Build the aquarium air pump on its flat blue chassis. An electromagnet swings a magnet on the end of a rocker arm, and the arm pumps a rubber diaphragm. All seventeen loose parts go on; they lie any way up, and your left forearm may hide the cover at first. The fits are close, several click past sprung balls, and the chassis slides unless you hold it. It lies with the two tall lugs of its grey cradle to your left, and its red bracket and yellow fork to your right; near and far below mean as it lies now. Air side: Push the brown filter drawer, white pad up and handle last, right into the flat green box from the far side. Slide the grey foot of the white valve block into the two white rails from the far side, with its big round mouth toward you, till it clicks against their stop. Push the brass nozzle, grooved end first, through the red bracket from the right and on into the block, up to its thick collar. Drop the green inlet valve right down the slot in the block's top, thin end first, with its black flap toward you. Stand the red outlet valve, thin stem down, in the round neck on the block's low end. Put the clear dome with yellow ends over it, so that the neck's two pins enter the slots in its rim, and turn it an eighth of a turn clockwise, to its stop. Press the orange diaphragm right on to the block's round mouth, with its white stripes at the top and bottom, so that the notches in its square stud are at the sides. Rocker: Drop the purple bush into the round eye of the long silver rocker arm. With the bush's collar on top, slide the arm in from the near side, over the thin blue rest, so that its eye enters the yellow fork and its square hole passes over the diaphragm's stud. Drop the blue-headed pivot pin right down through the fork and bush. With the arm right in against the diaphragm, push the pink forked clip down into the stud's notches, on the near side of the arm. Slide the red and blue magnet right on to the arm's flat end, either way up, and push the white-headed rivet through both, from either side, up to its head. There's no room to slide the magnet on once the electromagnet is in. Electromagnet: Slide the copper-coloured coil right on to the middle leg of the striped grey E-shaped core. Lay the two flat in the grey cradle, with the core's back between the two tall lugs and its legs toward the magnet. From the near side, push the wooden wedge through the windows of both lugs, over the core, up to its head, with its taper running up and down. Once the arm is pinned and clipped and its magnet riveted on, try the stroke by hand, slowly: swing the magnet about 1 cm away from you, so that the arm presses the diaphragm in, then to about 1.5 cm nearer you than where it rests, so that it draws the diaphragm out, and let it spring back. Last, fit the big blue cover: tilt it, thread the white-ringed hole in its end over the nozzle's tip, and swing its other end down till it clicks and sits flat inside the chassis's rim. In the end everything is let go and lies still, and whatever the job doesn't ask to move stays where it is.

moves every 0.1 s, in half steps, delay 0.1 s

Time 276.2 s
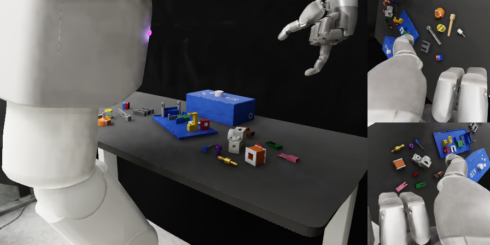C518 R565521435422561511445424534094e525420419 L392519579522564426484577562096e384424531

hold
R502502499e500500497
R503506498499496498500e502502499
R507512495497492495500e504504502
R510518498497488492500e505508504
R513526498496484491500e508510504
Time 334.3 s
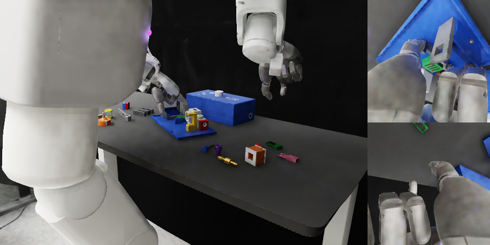C518 R568553463510599511413514452038e533434421 L489585528508598485591499541058e418472540

R467518374511494516500e517512368
R438526397512492521500e508522379
R418528425515490521500e501530394
R413526449517490520500e497534409
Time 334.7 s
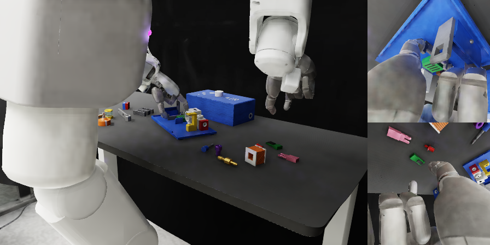C518 R559557437496598519415507447038e537437394 L489585528508598485591499541058e418472540

R417522468515492518500e494532429
R432514484513494515500e494526450
R461508493509496509500e496516473
R487502499e499506491
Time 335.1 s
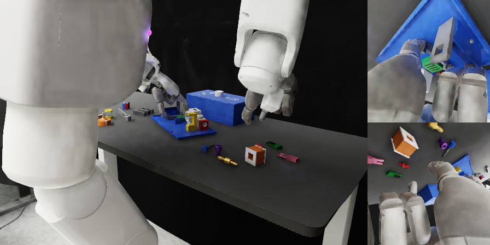C518 R543562430483594528418502443038e536443380 L489585528508598485591499541058e418472540

hold
hold
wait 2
R493508500501496502500e501510492
R481528504507492507500e500540468
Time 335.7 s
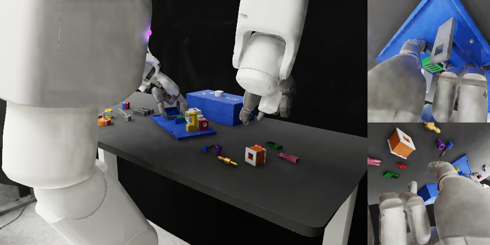C518 R542562430482594529418502442038e536445378 L489585528508598485591499541058e418472540

R466550504512490514500e495574440
R457564498513490515500e483594427
R459564490514492512500e471596427
R462556485510494510500e467582440
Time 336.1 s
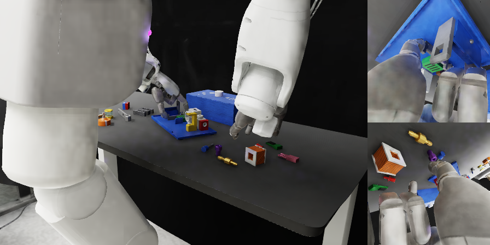C518 R535573430471589535423501436038e534459367 L489585528508598485591499541058e418472540

R475536488505498507500e475552464
R491514494e491520487
hold
hold
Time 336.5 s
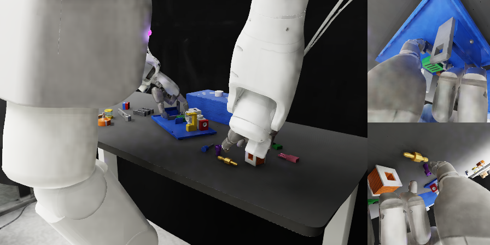C518 R531579428467587538424500434038e530469360 L489585528508598485591499541058e418472540

hold
hold
R498512504501500502492
R495522506501500502492
R491524509
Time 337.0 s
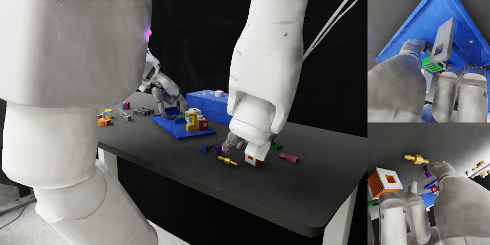C518 R530581429467586538425500434033e528472358 L489585528508598485591499541058e418472540

R496520508
R497520507
R496524508e460546472
R496518505e463538475
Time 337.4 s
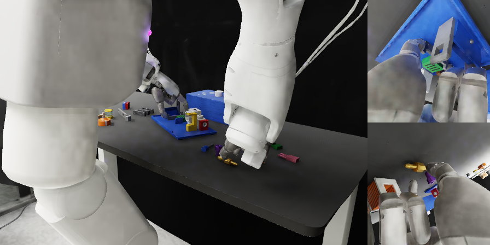C518 R529586431467586538425500434032e523479354 L489585528508598485591499541058e418472540

R490518497
R496516505
R496512505500498500493
R498508504500498500493
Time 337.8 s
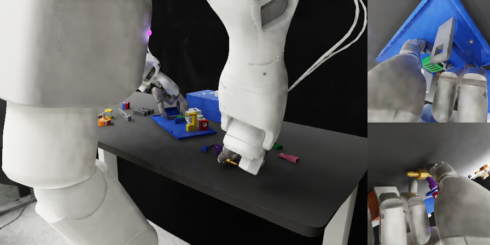C518 R528589431466586538425500434029e518486351 L489585528508598485591499541058e418472540

R498506501500500500495e484514492
Re484512492
R499504498
hold
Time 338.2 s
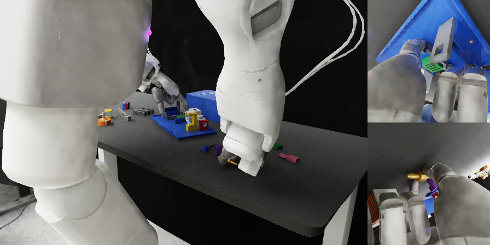C518 R528590432466586538425500434022e516488350 L489585528508598485591499541058e418472540

R499502498500500500479
R500502497500500500479
R502500499500502500489
R500500497499502498489
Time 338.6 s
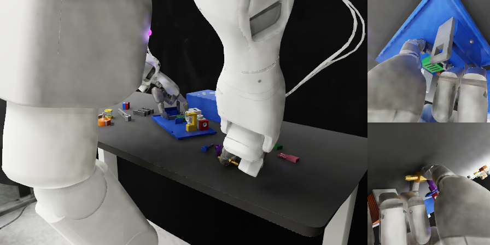C518 R528590432466586538425500434013e515489350 L489585528508598485591499541058e418472540

R499500498500500500489
hold
hold
hold
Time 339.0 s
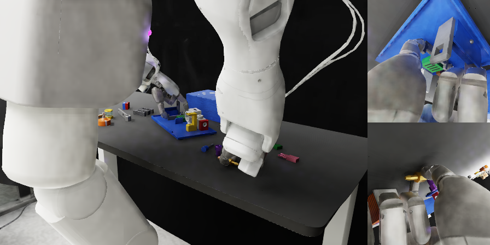C518 R528590431466586538425500434013e516488350 L489585528508598485591499541058e418472540

hold
R500490500
R500478500
R502474499
R502474499
R500472500
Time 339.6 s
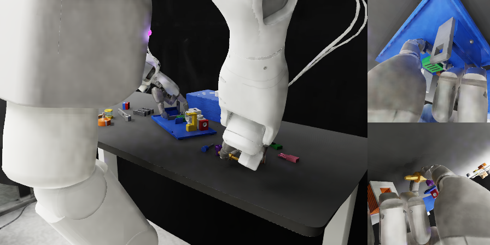C518 R528586431466586538425500434013e519483351 L489585528508598484591499541058e418472540

R500480500
R500482500
R500476500
R499486498
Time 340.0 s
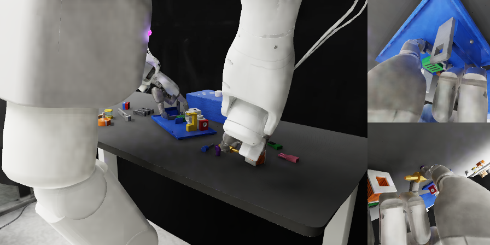C518 R528581431466586539424500435013e525475355 L489585528508598484591499541058e418472540

hold
hold
hold
R508498504499502498490e502498503
R528492515498506497490e514488517
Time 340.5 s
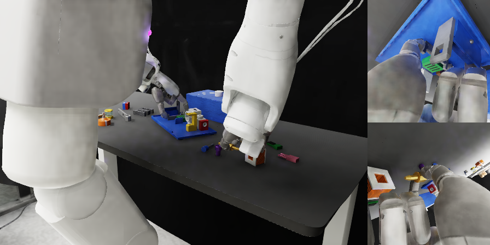C518 R528580431467586538425500434013e529471359 L489585528508598485591499541058e418472540

R549482532495512496490e527476535
R549482546490516497490e537472552
R547478574493518497490e543474572
R518488588495518503490e544486587
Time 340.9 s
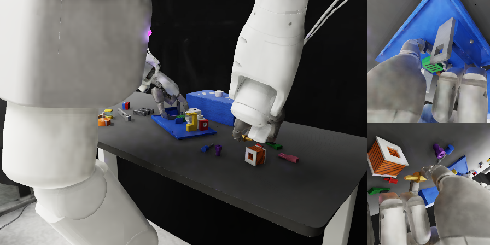C518 R539576441473589538418499443013e535467368 L489585528508598484591499541058e418472540

R487496600494516509490e541498596
R455506600493514515490e535510598
R433512593494510519490e524520593
R422514577494508519490e515526580
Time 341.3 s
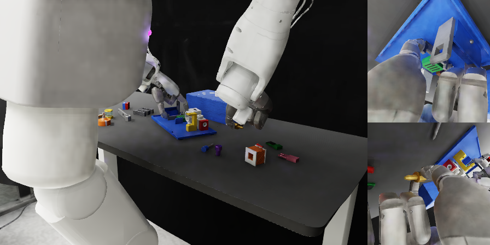C518 R535575462471588537411490455013e542467387 L489585528508598484591499541058e418472540

R427512556494508516490e508524560
R451508532496504512490e503516535
R481504511e501506512
hold
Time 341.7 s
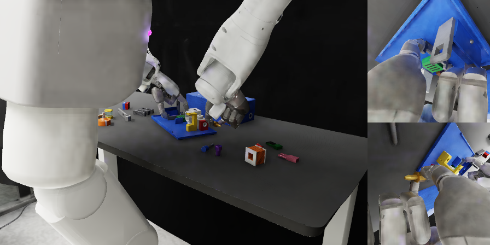C518 R523577472463586536411479460013e544471398 L489585528508598484591499541058e418472540

hold
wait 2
R502510510498502504490e500508510
R502530538492508516490e499526533
R490542559491512526490e496540547
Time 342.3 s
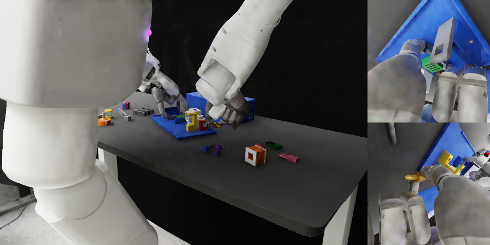C518 R523580475461585535411475462013e544473400 L489585528508598484591499541058e418472540

R481530550494510523490e495536538
R488512521498504511490e498516514
R498502504
hold
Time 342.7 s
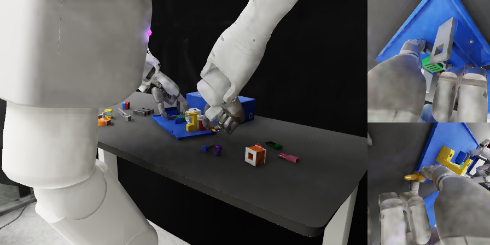C518 R521585483453581535413463468013e544478406 L489585528508598484591499541058e418472540

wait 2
R500500503
R499500506
R497500507
R497500507
R499500506499500498490
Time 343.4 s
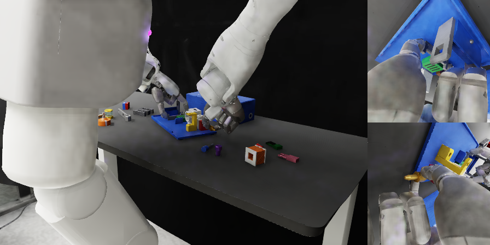C518 R521584484453581535413463468013e544478407 L489585528508598484591499541058e418472540

R499500506
R497500507
R497500507
R497500507
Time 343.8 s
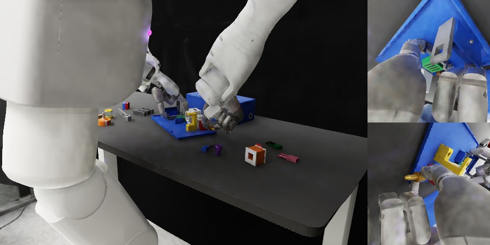C518 R520584485453581535413463468013e543479408 L489585528508598484591499541058e418472540

R497500507
R498500504
hold
hold
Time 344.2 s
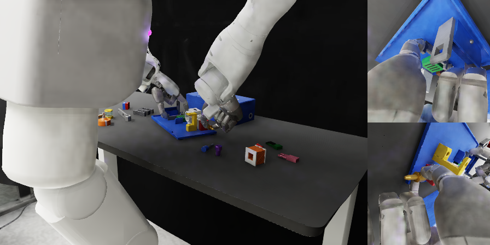C518 R520584486453581535413463468013e543479409 L489585528508598484591499541058e418472540

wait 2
R499500506
R497500510
R496500508
R496500508
R496500508
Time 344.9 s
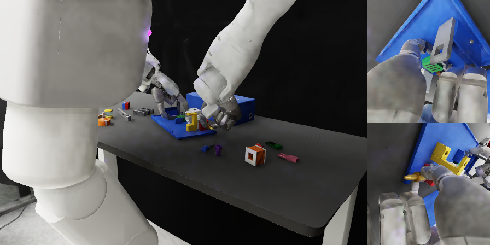C518 R519584487453581535413463468013e543479411 L489585528508598484591499541058e418472540

R497500507
R497500507
R496500505
R496500505
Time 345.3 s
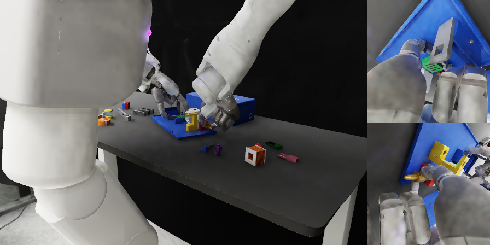C518 R518584489453581535413463468013e543479412 L489585528508598484591499541058e418472540

R498500504e499494516
R498500504e500492517
R497500507
R496500508
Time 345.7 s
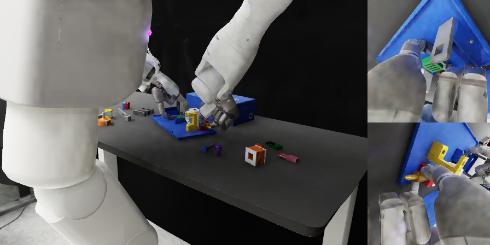C518 R518584490453581535413463468013e543479414 L489585528508598484591499541058e418472540

R496500508
R497500507
R498500504
R498500504
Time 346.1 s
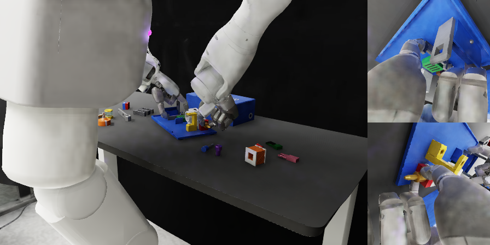C518 R518584491453581535412463469013e543479415 L489585528508598485591499541058e418472540

R498500504
R498500504
R498500504
R498500504
R498500504
R498500504
R498500504
R498500504
R498500504
R498500504
R498500504
R498500504
R498500501500500500515 L497502500500500500516
R500500500500500500515 L497502500500500500516
R500500500500498500511 L499502498500500500513
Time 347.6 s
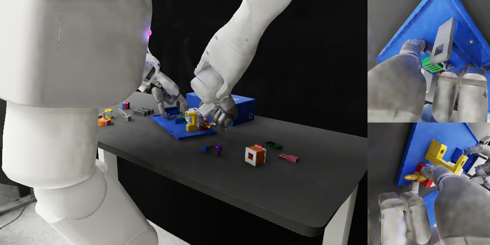C518 R518585491454582535412463469018e543479416 L489586528508598484591499542063e418472540

hold
L500492503
L500484503
R501500494 L500478503
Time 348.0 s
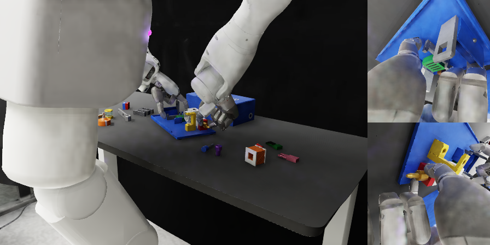C518 R518585491453582534412463469024e543479415 L489585528508598484591500541069e418471540

R504500488 L498474504
R507500485 L499472506
R506500488 L501478504
R507500485500500500509 L501486504
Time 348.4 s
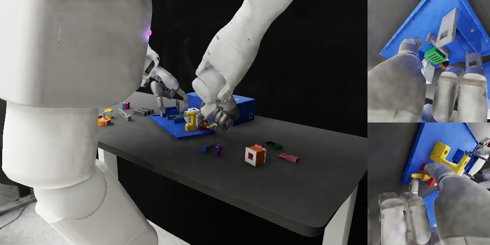C518 R518584489453581534413463468024e543478414 L488579528508598484591500541069e416467541

R509498481500500500509 L500490503
R510498483500500500505 L498490501
R507500485 L498490501
R507500485 L501492502
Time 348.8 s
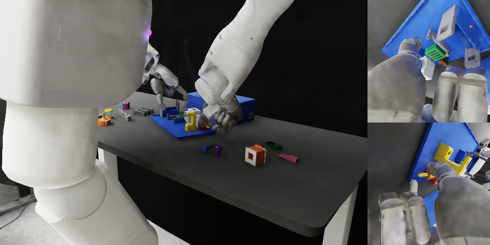C518 R520584485453581534413463468033e543477410 L488577528508598484591499541069e415465541

R508498487 L501494502
R505500489 L498494501
R505500489 L500494503
R505500489 L501494502
